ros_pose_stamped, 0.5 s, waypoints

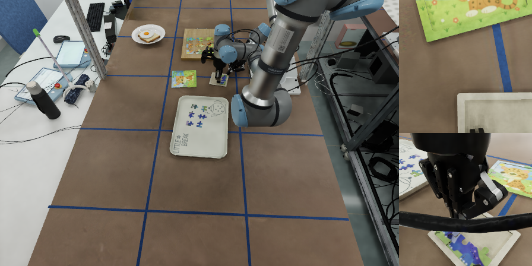R 247 -23 18, 64 42 -64, 55 -84 0, 0. L 306 45 19, 1 1 -100, -20 -98 -1, 7. Camera 375 1115 984, 3 -59 -81, -100 -3 -1
right_pose: {position: {x: 0.2469, y: -0.0228, z: 0.0182}, orientation: {x: -0.869, y: -0.260, z: -0.404, w: 0.120}}
right_gripper: {position: 0.0000}
left_pose: {position: {x: 0.3065, y: 0.0446, z: 0.0190}, orientation: {x: -0.995, y: 0.099, z: -0.003, w: 0.004}}
left_gripper: {position: 0.0068}

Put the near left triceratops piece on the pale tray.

right_pose: {position: {x: 0.2469, y: -0.0230, z: 0.0181}, orientation: {x: -0.869, y: -0.260, z: -0.404, w: 0.120}}
right_gripper: {position: 0.0002}
left_pose: {position: {x: 0.3070, y: 0.0454, z: 0.0323}, orientation: {x: -0.995, y: 0.098, z: -0.003, w: 0.003}}
left_gripper: {position: 0.0001}
